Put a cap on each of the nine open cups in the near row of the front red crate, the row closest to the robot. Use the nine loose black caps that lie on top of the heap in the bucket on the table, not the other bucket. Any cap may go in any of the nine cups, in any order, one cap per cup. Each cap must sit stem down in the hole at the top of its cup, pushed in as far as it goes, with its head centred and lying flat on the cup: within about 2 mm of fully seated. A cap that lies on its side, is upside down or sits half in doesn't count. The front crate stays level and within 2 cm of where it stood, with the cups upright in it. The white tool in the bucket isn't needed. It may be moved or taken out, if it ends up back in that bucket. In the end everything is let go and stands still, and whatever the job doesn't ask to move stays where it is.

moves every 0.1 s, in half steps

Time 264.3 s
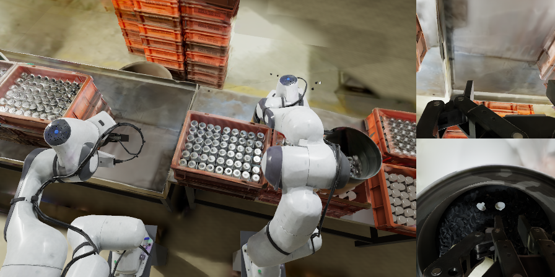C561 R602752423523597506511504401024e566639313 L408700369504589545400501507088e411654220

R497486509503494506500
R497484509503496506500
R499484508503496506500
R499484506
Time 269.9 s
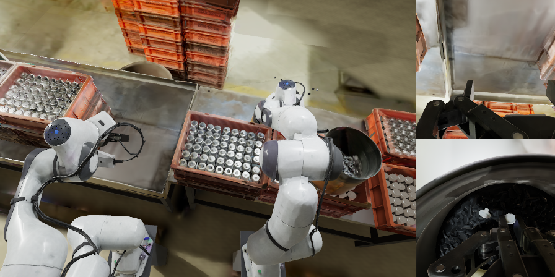C561 R602763425520598504492505400014e566643321 L408700369504589545400501507088e411654220

R490480504498550498490
R490484504500550498490
R488486504500552498490
R484488503498552500490
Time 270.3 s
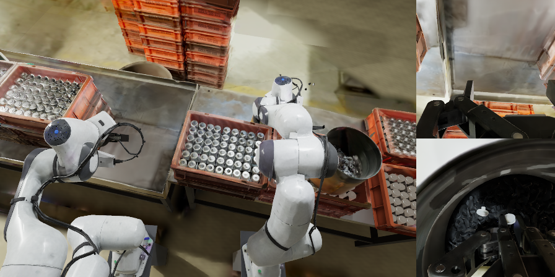C561 R600762426522598498466506406014e564645323 L408700369504589545400501507088e411654220

R488488502498536500490
R494492501498522500490
R498498498500514502490
R499502494498510502490
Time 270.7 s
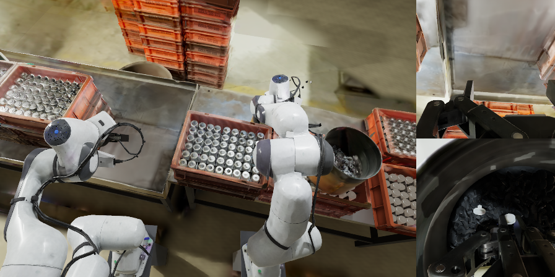C561 R598763426522597495455506411014e563646324 L408700369504589545400501507088e411654220

R499498494498508502490
R499498496
R499498496
R499496496
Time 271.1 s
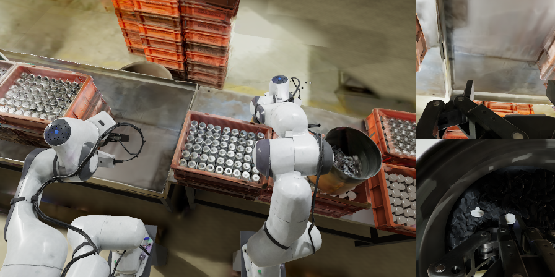C561 R598764426522597495453505412014e562647325 L408700369504589545400501507088e411654220

R499496496
R499496496
R499496496
R499496496
R499496496
